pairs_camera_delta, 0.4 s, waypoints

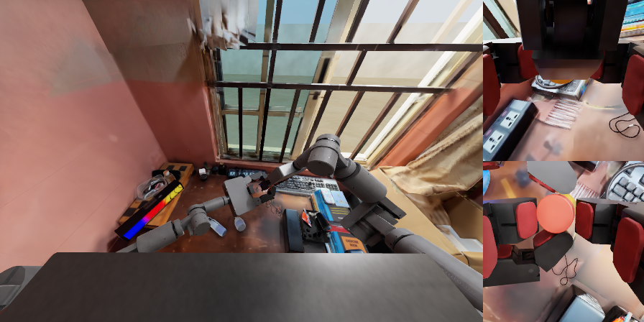R 171 136 795, -17 42 89, 90 -29 31, 31. L 175 135 804, 84 -17 52, 37 88 -30, 17. Base. Head 0 43. Camera 796, 0 -73 -68

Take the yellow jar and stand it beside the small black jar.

R: position x=+3 y=-6 z=-11 rotation rx=+0.0 ry=+0.2 rz=-0.3 grip=+33 | L: position x=+1 y=-4 z=-2 rotation rx=+0.2 ry=+0.2 rz=-0.3 grip=-9 | head pan=+0.0 tilt=-0.1
